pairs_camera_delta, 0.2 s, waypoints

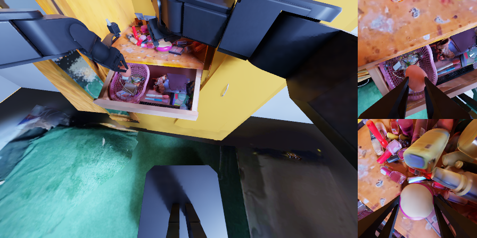R -67 -336 442, -23 -8 97, 90 -40 18, 68. L -231 -211 421, 26 8 96, 86 43 -27, 28. Base. Camera 247, 0 -50 -87

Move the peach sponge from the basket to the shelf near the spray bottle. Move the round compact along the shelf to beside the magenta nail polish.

R: position x=-1 y=+3 z=-3 rotation rx=-0.2 ry=+0.2 rz=+1.0 grip=-41 | L: position x=-19 y=-1 z=-11 rotation rx=-4.0 ry=-6.1 rz=-3.5 grip=-10 | base forward=+0 left=+0 turn_left=+0.0
